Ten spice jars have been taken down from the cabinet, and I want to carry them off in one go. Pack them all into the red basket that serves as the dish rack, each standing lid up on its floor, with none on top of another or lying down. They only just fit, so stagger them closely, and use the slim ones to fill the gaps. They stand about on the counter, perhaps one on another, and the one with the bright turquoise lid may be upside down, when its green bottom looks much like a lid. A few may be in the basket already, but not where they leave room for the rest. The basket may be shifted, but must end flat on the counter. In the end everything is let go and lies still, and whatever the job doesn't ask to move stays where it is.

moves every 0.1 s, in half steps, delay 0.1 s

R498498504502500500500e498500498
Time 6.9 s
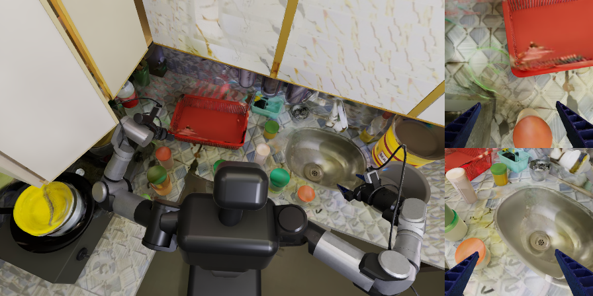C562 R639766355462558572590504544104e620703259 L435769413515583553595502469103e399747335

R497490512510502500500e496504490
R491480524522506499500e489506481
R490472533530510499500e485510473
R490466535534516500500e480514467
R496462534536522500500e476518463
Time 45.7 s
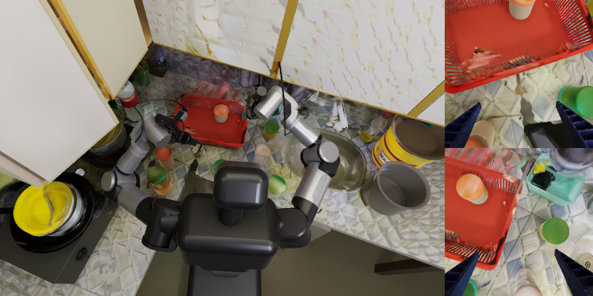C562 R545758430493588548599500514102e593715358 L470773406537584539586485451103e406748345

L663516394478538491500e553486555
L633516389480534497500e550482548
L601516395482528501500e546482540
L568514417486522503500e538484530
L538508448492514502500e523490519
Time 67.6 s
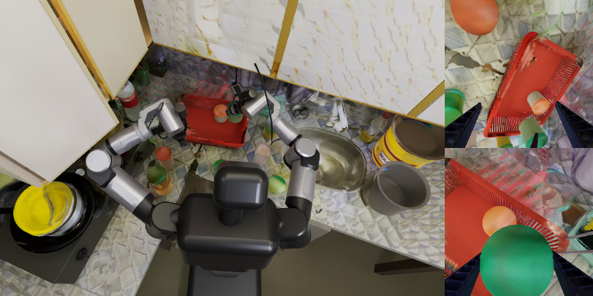C562 R521776455471576557589500545087e578724364 L459757409497593537472463589102e406703345

R500532498
R500532498
R498532498
R498524498
R498522498
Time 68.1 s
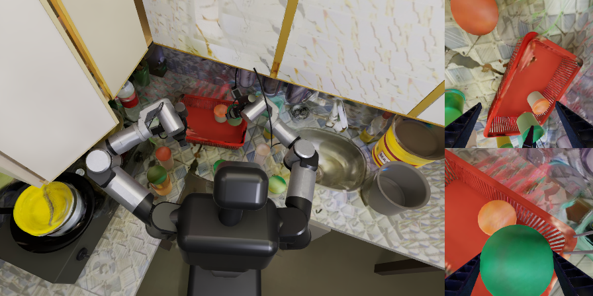C562 R521783455471576557589500545087e578728363 L459757409497593537472463589102e406703345

R498522498
R498526498
R498524498
R500520500
R502520500
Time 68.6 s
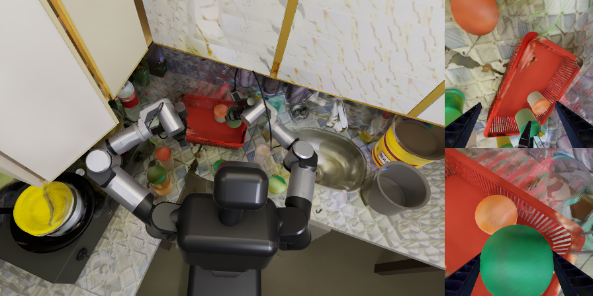C562 R521788455470576557589500545087e578730363 L459757409497593537472463589102e406703345

R500518500
R500516500
R500514500
R502514500
R502514498
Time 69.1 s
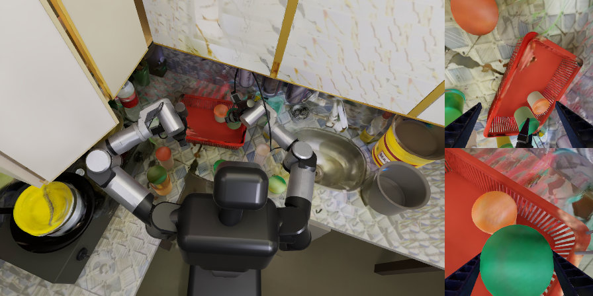C562 R521791455470576557589500545087e578732363 L459757409497593537472463589102e406703345

R500512500
R498512500
R500512500
R502512500
R500512500
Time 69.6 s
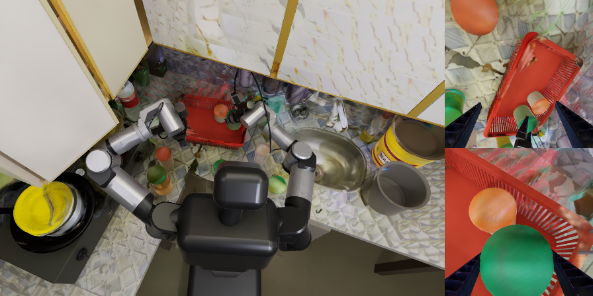C562 R521793455470576557589501545087e578733363 L459757409497593537472463589102e406703345

R500512498
R502512498
R500510500
R500510500
R500510500
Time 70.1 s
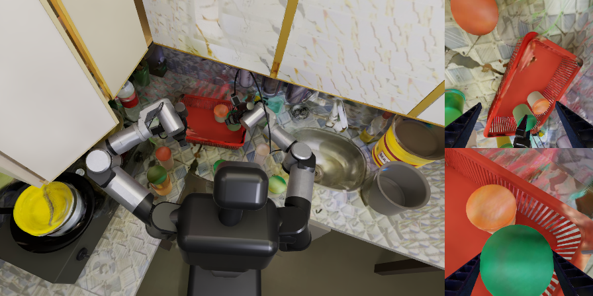C562 R521795455470576557589500545087e578734363 L459757409497593537472463589102e406703345

R500508498
R500504500
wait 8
Le500500500
L498502500500506502500e498502498
L494506502502512506500e494506496
L490510504504518508500e492510494
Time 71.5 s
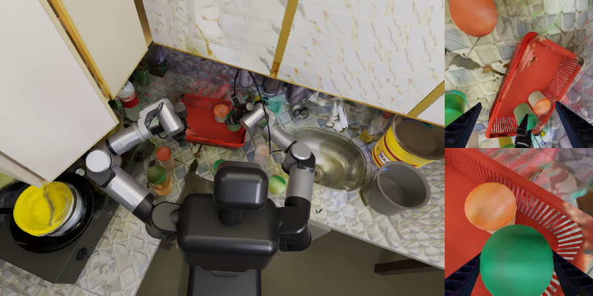C562 R521796455471577557589500545087e577734363 L458757409497592538477462590102e405704345

L488512507505524512500e490512494
L484514507507528514500e490514492
L484514507507532516500e486516491
L480516505507536520500e486516491
L480516507509538522500e485516487
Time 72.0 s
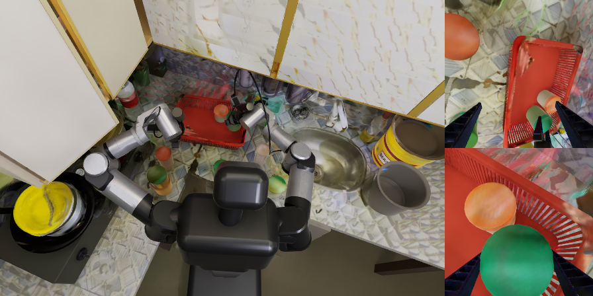C562 R521796455471577557589500545087e577734363 L454760410496590543506457590102e403707343

L478516505509540524500e485516487
L478516505507542526500e485516485
L476514505507542528500e485514485
L476512503509544530500e485514483
L478512503508544532500e485512481
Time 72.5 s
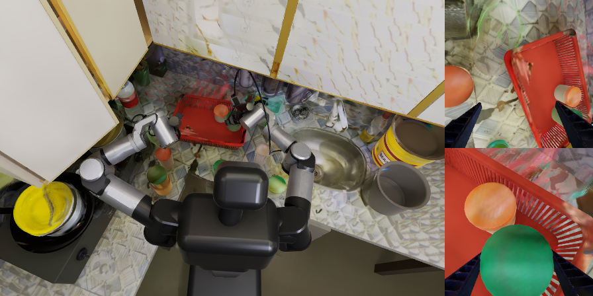C562 R521796455471577557589500545087e577734363 L448764412493584554555458572102e398711338

L478512501508542532500e487510483
L478508501508540532500e485510481
L480506499506540532500e487508481
L482506501505538530500e489508483
L484504501505534530500e489506483
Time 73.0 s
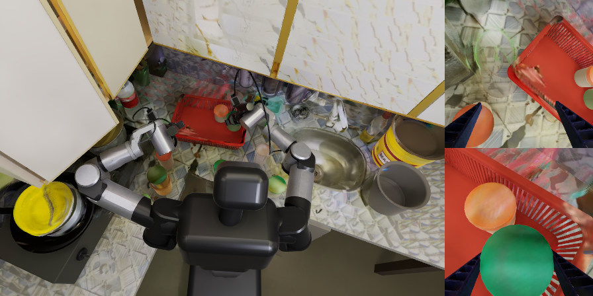C562 R521796455471577557589500545087e577734363 L442766413491579561586475545102e395713334

L486504499505532528500e491504484
L488502499505528524500e491502484
L490500498503522522500e493502488
L494500498503518518500e496502492
L494500498503514512500e496502492
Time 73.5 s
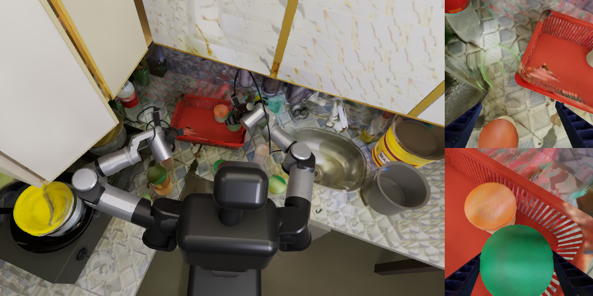C562 R521796455471577557589500545087e577734363 L439767412490574567598497518102e393714330

L496500500500508506500e498500496
Le500500500
hold
hold
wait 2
R500500500500500500514
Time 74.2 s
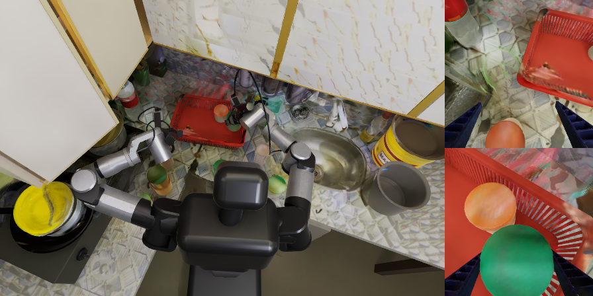C562 R521796455471577557589500545087e577734363 L439767412490573567599500515102e393714329

R500500500500500500507
R500500500500500500505
hold
R500488500
R500476500500502500500
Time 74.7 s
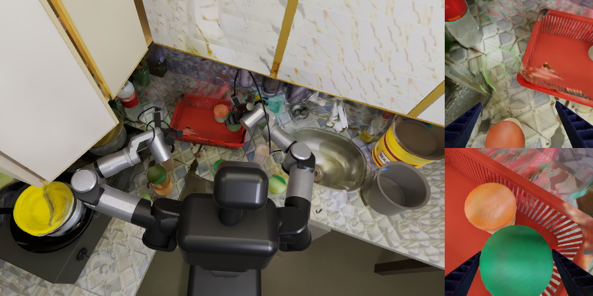C562 R521796455471577557589500545095e577734363 L439767412490573567599500515102e393714329

R500466500
R502468500502504500500
R502468500
R502482498
R510488500504516498500
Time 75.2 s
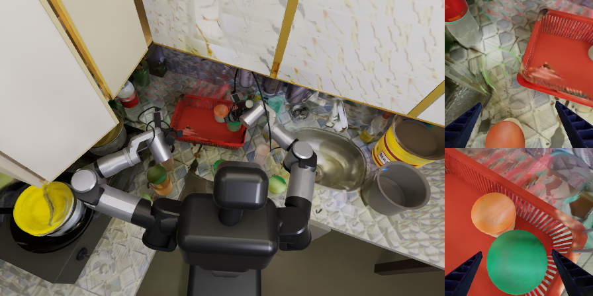C562 R521788455472576559590499544095e578731363 L439767412490573567599500515102e393714329

R518488497510532498500
R514484491514532497500
R511486487514530497500
R507488488514530497500
R503488488512532499500
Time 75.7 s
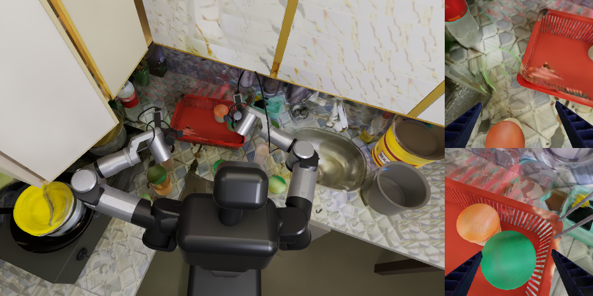C562 R526785454494568573599495512095e579730363 L439767412490573567599500515102e393714329

R499490488510526500500
R500490492510520500500
R502496494504512500500
R498500496
hold
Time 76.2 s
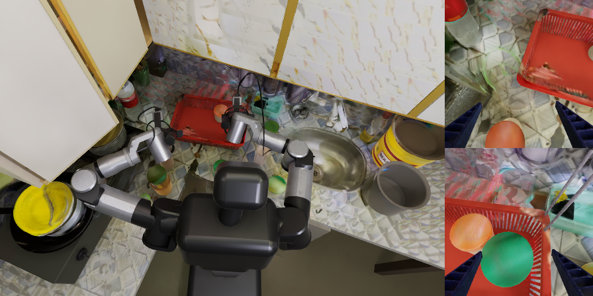C562 R526783452506564577600495497095e575730364 L439767412490573567599500515102e393714329

hold
hold
R532506502496514502500e502500500
R610518505490552508500e504500500
R692528491485594515500e504500500
R722534461481612515500e506500500
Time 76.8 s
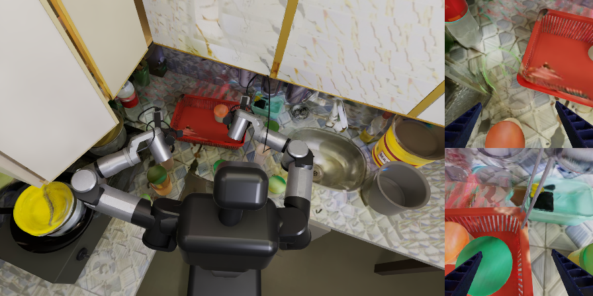C562 R541786452523568570595499470095e575730364 L439767412490573567599500515102e393714329

R693530438485604513500e506500500
R622518446490570508500e506500500
R549508476496528502500e504500500
R510502496
hold
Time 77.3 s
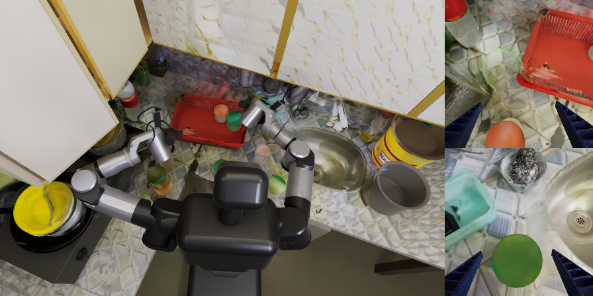C562 R574791442552576539560500420095e575730364 L439767412490573567599500515102e393714329

hold
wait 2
R500508500500500500509
R500514500500500500509
R500518500500500500505
R502516502
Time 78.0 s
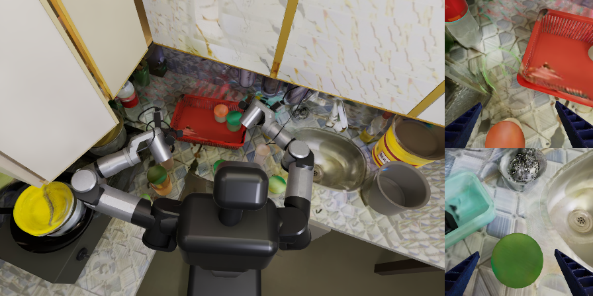C562 R574792442552576539560500420102e575731364 L439767412490573567599500515102e393714329

R502514502
R502508500
R502508500
R502510500
R502512500
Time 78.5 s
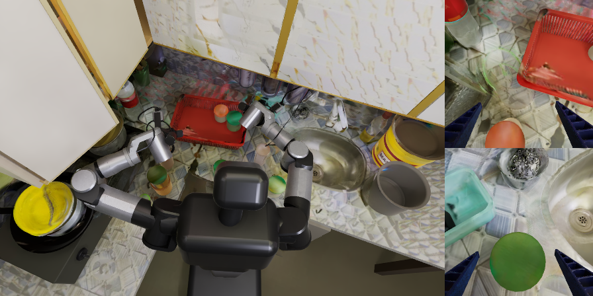C562 R574795442552576539560500420103e575732364 L439767412490573567599500515102e393714329

R502510500
R502510500
R502510500
R502510500
R502510500
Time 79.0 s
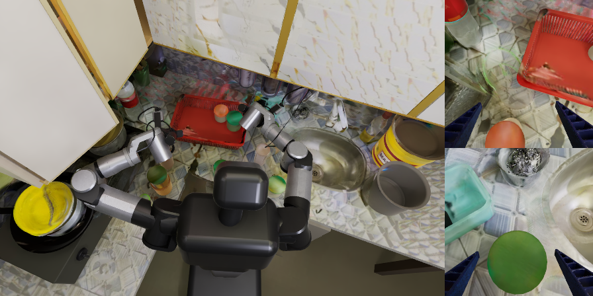C562 R574797442552576539560500420103e575733364 L439767412490573567599500515102e393714329

R502510500e500494500
R502510500e500494500
R506504504
R504506502
R502508500
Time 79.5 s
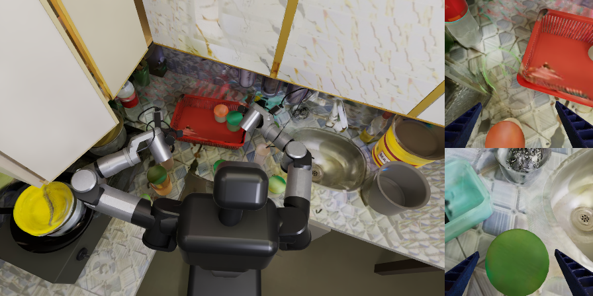C562 R574799442552576539560500420103e574733364 L439767412490573567599500515102e393714329

R500506500
hold
hold
hold
R502500500500500500460
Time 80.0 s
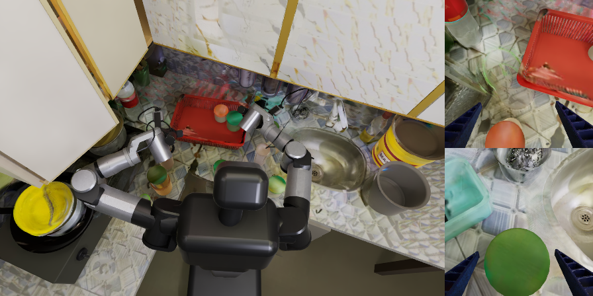C562 R574800442552576539560500420103e574733364 L439767412490573567599500515102e393714329

R502500500500500500460
R502500500500500500460
R502500500500500500460
R502500500500500500460
R502500500500500500460
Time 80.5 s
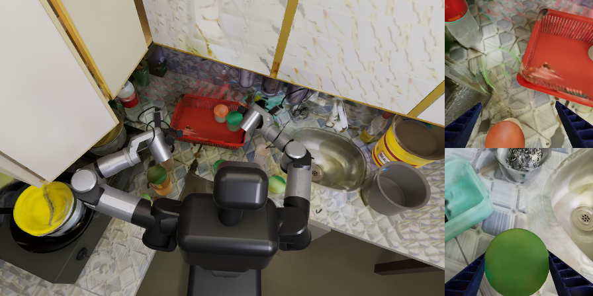C562 R574800442552576539560500420077e574733364 L439767412490573567599500515102e393714329

R500488500
R498478500498498500490
R496468502
R496466502
R498470502
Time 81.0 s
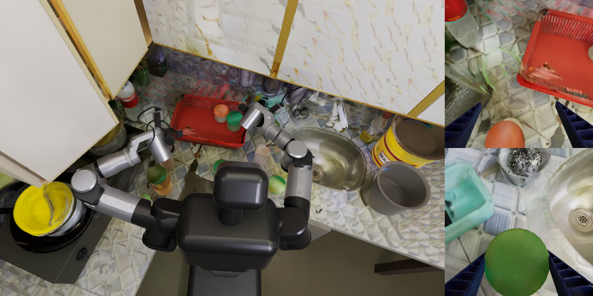C562 R574796442551577538560499420077e575731364 L439767412490573567599500515102e393714329

R494472502500494500490
R490472502500492500490
R486470503498492502490
R486470503498492502490
R488468505500492502490
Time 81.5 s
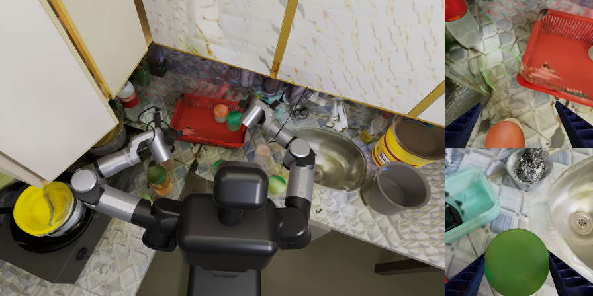C562 R572789443549577540565499424077e576727364 L439767412490573567599500515102e393714329

R486470503500492500490
R486468503500492500490
R486470503500490502490
R492478502e504476500
R492478502500496502490e502476500
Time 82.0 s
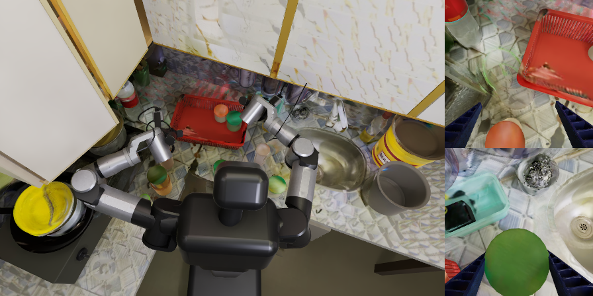C562 R569783443544578543570499429077e578723364 L439767412490573567599500515102e393714329

R492472506502494500490
R490468506502492502490
R488470505502492502490
R488468505502492502490
R488470503502492502490
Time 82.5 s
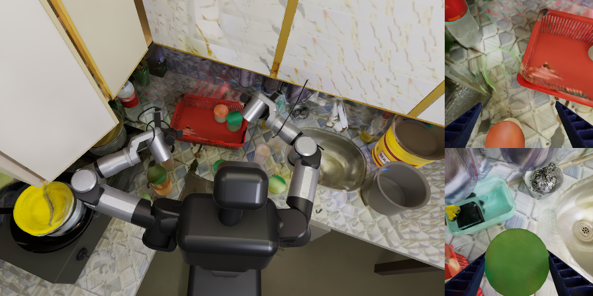C562 R567776444541578547575501434077e579719363 L439767412490573567599500515102e393714329

R490468504502492502490
R490474502502494502490
R494484502
R498494500
hold
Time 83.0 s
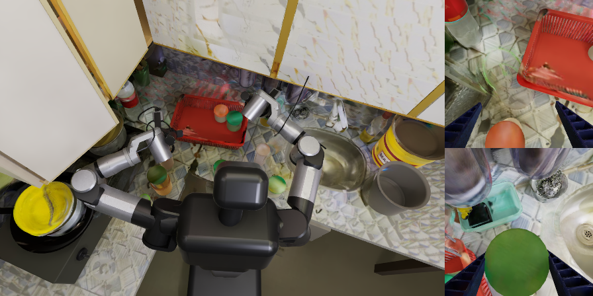C562 R566772445538578550577502437077e578717363 L439767412490573567599500515102e393714329

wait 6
R412502502500470498490e472502505
R219508486500408496490e415508514
R259506484500424498490e426508512
R227502437502412500490e418508504
R246504422506412496490e424508500
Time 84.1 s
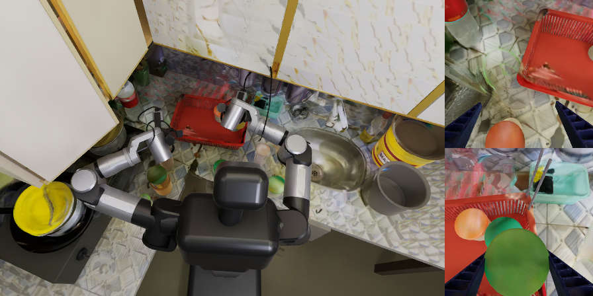C562 R519772441508577563599499488077e567718364 L439767412490573567599500515102e393714329

R322502433502446502490e446504499
R480498493500492498490
R506500506
hold
hold
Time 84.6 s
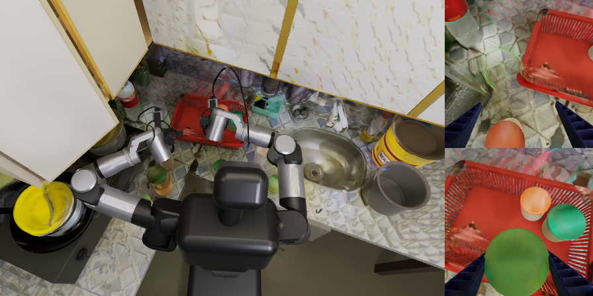C562 R496773433492577564599500512076e559719364 L439767412490573567599500515102e393714329

hold
R500514498
R500526498
R500534498
R498532500
R498532500
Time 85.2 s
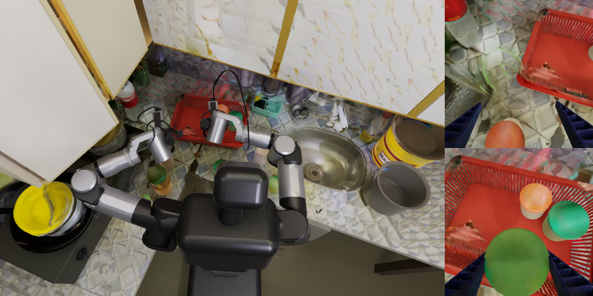C562 R496777433493577564599500512076e560721365 L439767412490573567599500515102e393714329

R500532500
R500532500
R498532498
R498524498
R500522498
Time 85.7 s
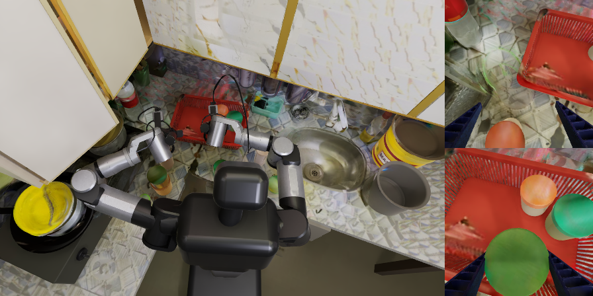C562 R496784433493577564599500512076e560725365 L439767412490573567599500515102e393714329

R498522500
R498524498
R500522500
R500520500
R500518500
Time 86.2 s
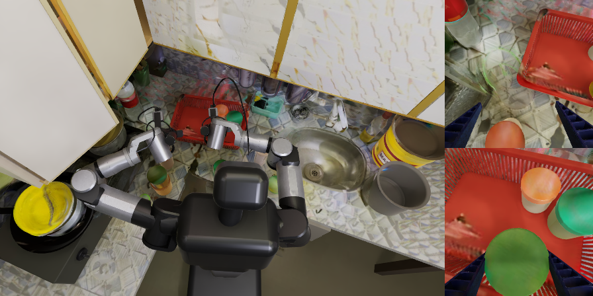C562 R496789433493577564599500512076e560727365 L439767412490573567599500515102e393714329

R500516500
R500516500
R500514500
R500512500
R500512502
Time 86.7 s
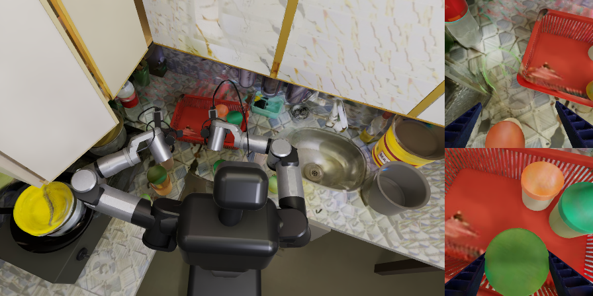C562 R496793433493577564599500512076e559729364 L439767412490573567599500515102e393714329

R500512500
R500512500
R500510500
R498510500
R500510500
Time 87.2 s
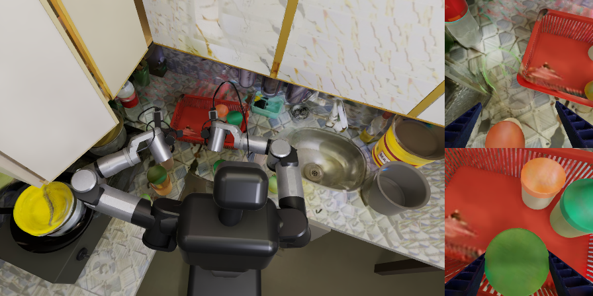C562 R496795433493577564599500512076e559730364 L439767412490573567599500515102e393714329

R500512500
R500512500
R500512500
R500510500e500494500
R500508500e500494500
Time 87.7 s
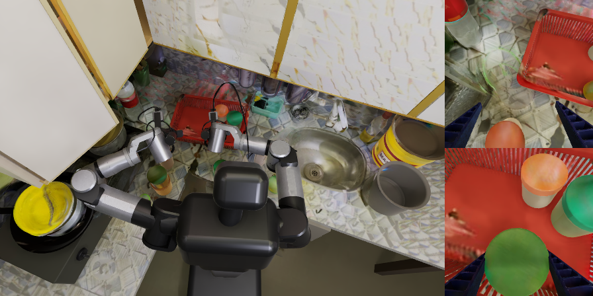C562 R496797432492577563599500512076e559731364 L439767412490573567599500515102e393714329

hold
hold
hold
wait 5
R500502500500500502527
R500500500500500500527
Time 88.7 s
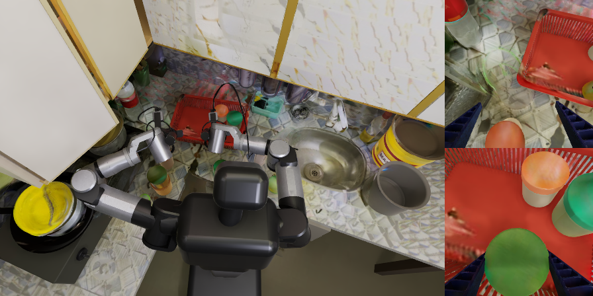C562 R496797433492577564599500512078e559731364 L439767412490573567599500515102e393714329

R498500498500500500522
R498500496500500500505
R498488496
R498478498500496502500
R496470500500494502500
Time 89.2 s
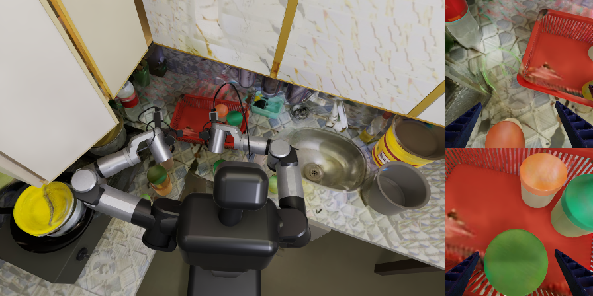C562 R496796433492576564599500512103e560730364 L439767412490573567599500515102e393714329

R496470498498496502500
R496468496498496502500
R500478500496484510500
R498488500495472518500
R504494498495470520500
